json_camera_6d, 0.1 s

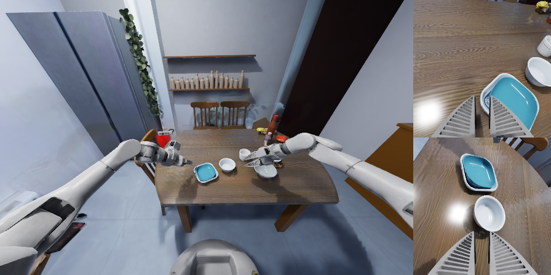R 253 160 741, -52 43 74, -15 -90 41, 23. L -117 172 777, 41 34 85, 90 -1 -43, 24. Base. Camera 689, -2 -83 -56
{"right": {"position": [0.253, 0.160, 0.741], "rotation": [-0.838, -0.103, -0.536, -0.153, -0.899, 0.411], "gripper": 0.023}, "left": {"position": [-0.117, 0.172, 0.777], "rotation": [0.132, -0.942, 0.308, 0.904, -0.014, -0.427], "gripper": 0.024}, "base": [0.000, 0.000, 0.000]}

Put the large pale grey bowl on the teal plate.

{"right": {"position": [0.253, 0.160, 0.741], "rotation": [-0.838, -0.104, -0.535, -0.152, -0.898, 0.413], "gripper": 0.024}, "left": {"position": [-0.182, 0.158, 0.752], "rotation": [0.139, -0.940, 0.312, 0.906, -0.006, -0.423], "gripper": 0.024}, "base": [0.000, 0.000, 0.000]}
